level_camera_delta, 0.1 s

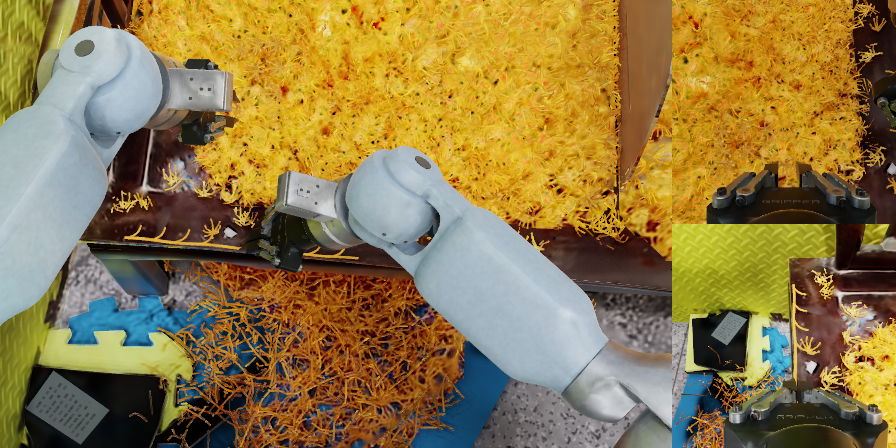R -111 1276 362, -57 82 5, 9 0 100, 4. L -119 1175 499, 30 91 29, -6 32 -94, 19. Camera 1286, 0 96 29, 100 0 0

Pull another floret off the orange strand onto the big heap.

R500500500500500500496 L509504518508500494481
